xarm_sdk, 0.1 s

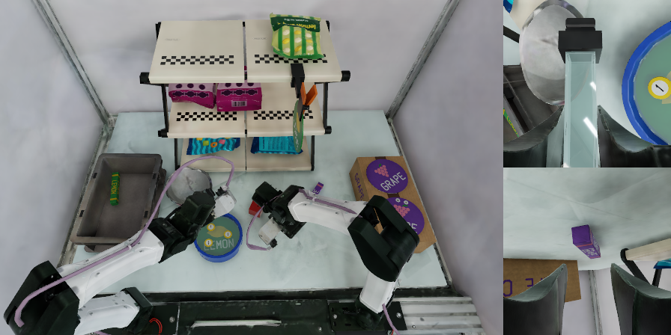R 306 -153 57, 38 -27 -89, 72 69 9, 43. L 281 172 109, 76 -10 -65, -58 -55 -60, 28. Camera -129 18 925, 56 -2 -83, -2 -100 1
right.set_servo_cartesian([306.2, -153.3, 56.7, 174.1, 27.1, 131.2])
right.set_gripper_position(439)
left.set_servo_cartesian([281.3, 172.4, 109.0, -137.1, -28.1, -70.6])
left.set_gripper_position(283)

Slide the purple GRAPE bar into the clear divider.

right.set_servo_cartesian([307.5, -158.2, 59.6, 176.9, 26.0, 138.5])
right.set_gripper_position(440)
left.set_servo_cartesian([298.0, 139.1, 117.1, -133.9, -39.4, -72.0])
left.set_gripper_position(0)
